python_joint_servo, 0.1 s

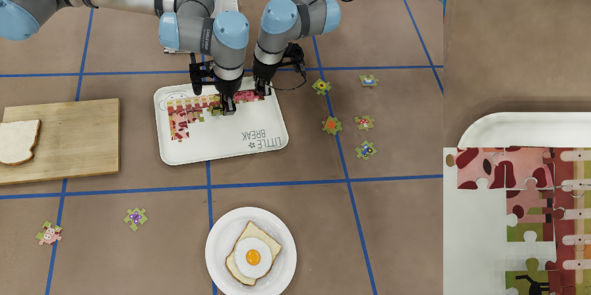R joints 20 -37 80 -91 103 -199, 365 50 41, 0 0 -100, -100 -9 0, 44. L joints -20 -114 -104 -96 -103 -174, 303 163 17, 0 0 -100, 99 11 0, 0. Camera 852 -40 828, -41 8 -91, 8 100 5
right.servo_j([0.354, -0.640, 1.401, -1.582, 1.793, -3.481])
right.gripper.move(0.044)
left.servo_j([-0.354, -1.992, -1.815, -1.675, -1.806, -3.029])
left.gripper.move(0.000)

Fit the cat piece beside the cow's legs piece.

right.servo_j([0.356, -0.679, 1.397, -1.542, 1.794, -3.488])
right.gripper.move(0.034)
left.servo_j([-0.355, -1.991, -1.814, -1.672, -1.807, -3.028])
